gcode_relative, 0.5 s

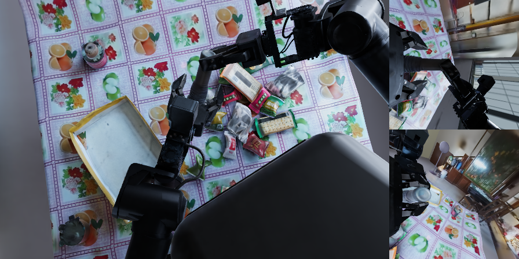R 393 -138 228, 37 85 -38, 47 -52 -71, 37. L 366 -107 188, 62 -73 -29, -76 -65 1, 76. Camera 159 36 890, 17 -10 -98, -51 -86 0

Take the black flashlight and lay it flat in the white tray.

T1 G91 G1 X0.4 Y-0.3 Z-0.4 A0.0 B0.0 C0.0 S0.0
T2 G91 G1 X1.9 Y1.7 Z-0.1 A0.1 B-0.2 C0.3 S0.6
